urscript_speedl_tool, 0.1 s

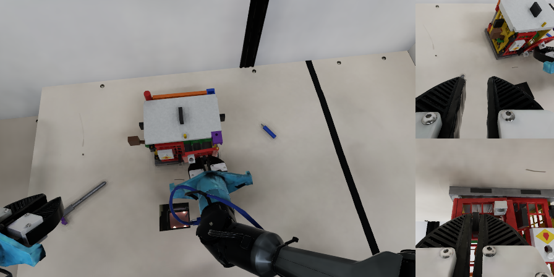R -5 625 225, -11 67 74, -99 2 -17, 7. L -268 485 101, 35 62 70, 94 -26 -24, 20. Camera 686, 0 91 42, 100 0 0

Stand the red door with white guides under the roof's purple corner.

speedl(in_tool([-0.021, -0.001, 0.011, -0.04, 0.41, -0.01]), a=5) # right
rq_move(255) # right
speedl(in_tool([0.000, 0.000, 0.000, 0.00, 0.00, 0.00]), a=5) # left
rq_move(198) # left
